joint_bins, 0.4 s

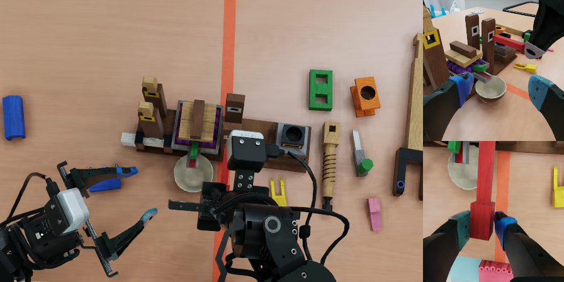R joints -11 -1 -31 105 5 -30 -66, 205 -7 106, 36 21 -91, -1 -97 -23, 19. L joints 1 -43 49 59 -8 -24 -62, 206 106 122, 49 -87 -7, -87 -49 -1, 54. Camera 44 4 914, 29 1 -96, 3 -100 0

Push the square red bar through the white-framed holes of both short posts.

130 127 128 126 128 128 128 44 128 128 128 128 128 128 128 149
